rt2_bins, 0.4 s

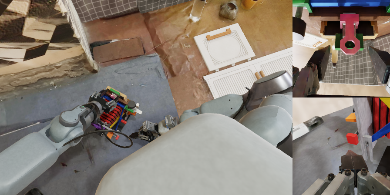R 243 26 160, 32 88 -35, 89 -41 -20, 0. L 413 -8 309, 35 -62 -70, 87 49 0, 55. Camera 98 18 1202, 25 -15 -96, -52 -85 0

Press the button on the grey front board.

0 128 128 128 128 128 128 255 131 123 122 128 128 128 115
